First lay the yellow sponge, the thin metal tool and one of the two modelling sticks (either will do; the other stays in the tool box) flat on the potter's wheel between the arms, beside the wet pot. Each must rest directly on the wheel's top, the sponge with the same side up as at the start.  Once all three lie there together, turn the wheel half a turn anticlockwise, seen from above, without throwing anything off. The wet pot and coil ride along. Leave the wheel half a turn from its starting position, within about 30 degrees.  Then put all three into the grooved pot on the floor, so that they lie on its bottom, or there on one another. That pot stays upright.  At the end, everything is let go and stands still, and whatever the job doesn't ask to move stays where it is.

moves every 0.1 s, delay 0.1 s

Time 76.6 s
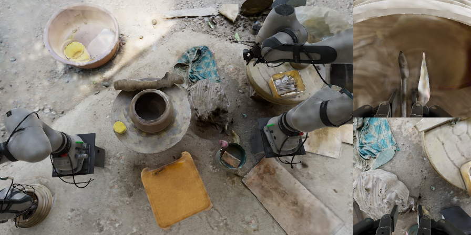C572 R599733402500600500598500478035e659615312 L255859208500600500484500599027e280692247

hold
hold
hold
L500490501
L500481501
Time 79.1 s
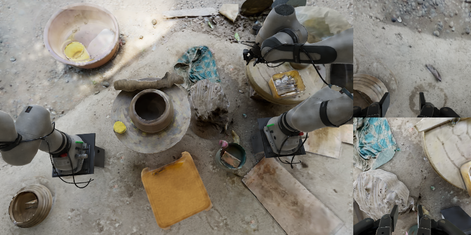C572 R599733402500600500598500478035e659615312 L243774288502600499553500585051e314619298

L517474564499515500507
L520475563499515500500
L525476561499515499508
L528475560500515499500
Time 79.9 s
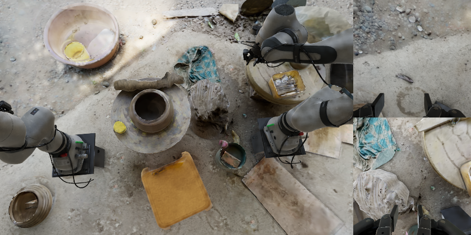C572 R599733402500600500598500478035e659615312 L262754340502600496586500551067e341613299

L547481551500515500507
L550481548500515499500
L554483544500515499508e515502485
L555484542499515499500e511502486
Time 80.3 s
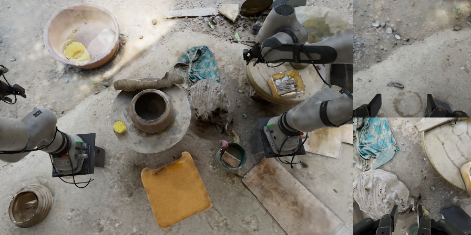C572 R599733402500600500598500478035e659615312 L281746361501600495595500530074e351613296

L559487537499515500507
L560489534499515499500
L565492528500516499507
L566493525500515499500
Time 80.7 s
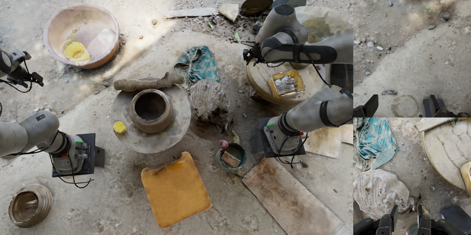C572 R599733402500600500598500478035e659615312 L305741377500600493600500506082e355614291

L569495519500515500507
L569496514499515500500
L570498507499516500500
L570498503499516499500
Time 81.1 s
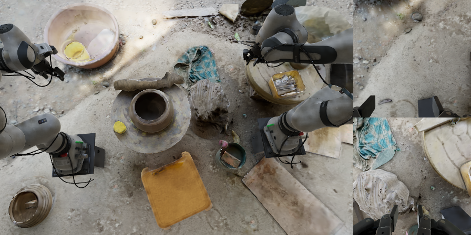C572 R599733402500600500598500478035e659615312 L334739385498600492598501482089e357615287

L571499495500515499500
L570499491500515500500
L569500483500515500500
L568500479499515500500
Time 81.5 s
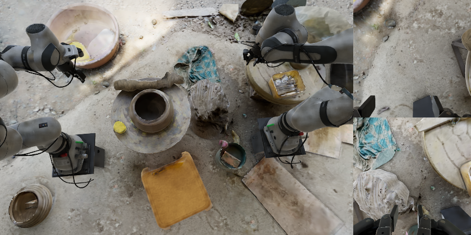C572 R599733402500600500598500478035e659615312 L363739383496600492591500459089e358616283

L565499473499515500500
L563499469499515500500
L557500460500515500500e492503482
L554501455500515500500e490503481
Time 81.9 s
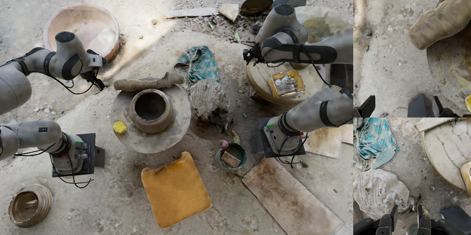C572 R599733402500600500598500478035e659615312 L390739372494599492579500439089e357617277

L545502447500516500500
L538503442499516500500
L527504436499516500500
L522505433500516500500
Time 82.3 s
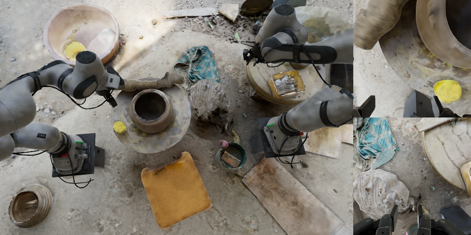C572 R599733402500600500598500478035e659615312 L409739349491599493562500421089e352619268

L515509439500514500500
L513512445500512500500
L507520471499506500500
L503524492
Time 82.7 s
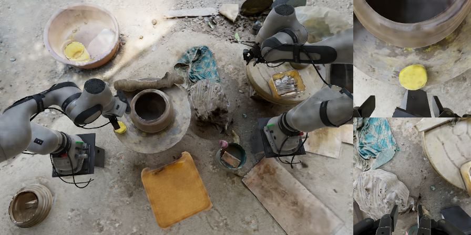C572 R599733402500600500598500478035e659615312 L416743326489599495545501411089e343623259

L499518504
L501507502
L501498499
hold
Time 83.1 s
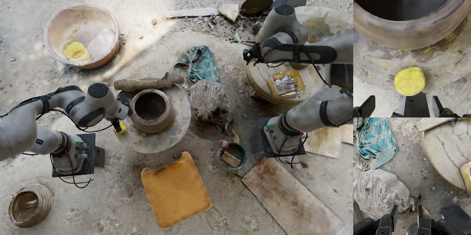C572 R599733402500600500598500478035e659615312 L416748325489599494545500411089e346621262

hold
hold
hold
hold
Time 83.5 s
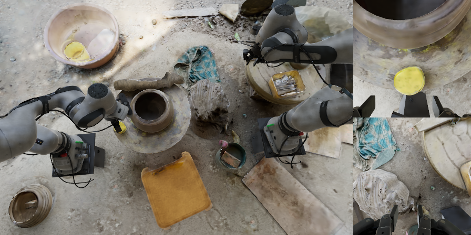C572 R599733402500600500598500478035e659615312 L416748325489599494545500411089e345622261

hold
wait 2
L500512499500496500500
L500524497500492500500
L500535497499491501500
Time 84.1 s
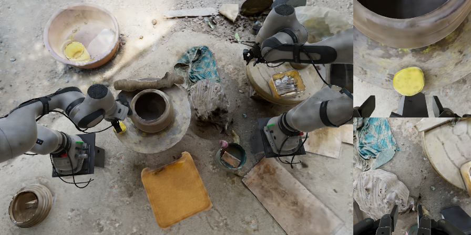C572 R599733402500600500598500478035e659615312 L416751325489599494549500413089e347621263

L501535498499492501500
L502531499499495501500
L501528500
L501519501
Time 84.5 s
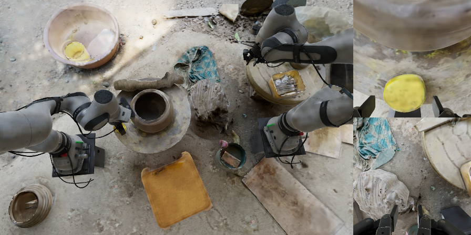C572 R599733402500600500598500478035e659615312 L415764323489599492556499417089e355617275

L501513501
L501509501
L501509500
L501506500500500500460
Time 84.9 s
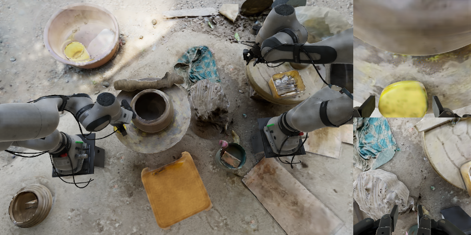C572 R599733402500600500598500478035e659615312 L415770324489599492556500417089e360616283

L501503501500500500460
L500501500501500500460
L500501500500500500460
L500500500500500500460
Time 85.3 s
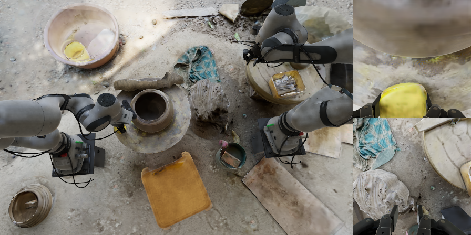C572 R599733402500600500598500478035e659615312 L416771324489599492556500417065e361616285

L501500500500500500460
L501500500500500500460
L501500500500500500460
L500488500
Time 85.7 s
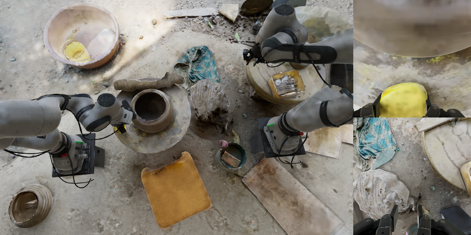C572 R599733402500600500598500478035e659615312 L416771324489599493556500417064e360616284

L500476500
L500453499
L500442498
L496438514499497500490
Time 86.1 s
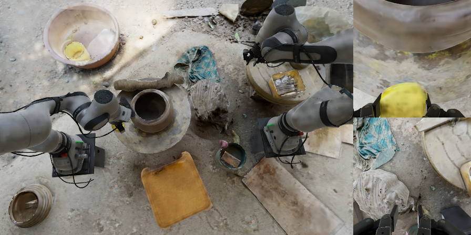C572 R599733402500600500598500478035e659615312 L416758324489599493556501417064e354618271

L491443530499494500490
L485466554499489500490
L484484564499486499490
L477499566500484499490
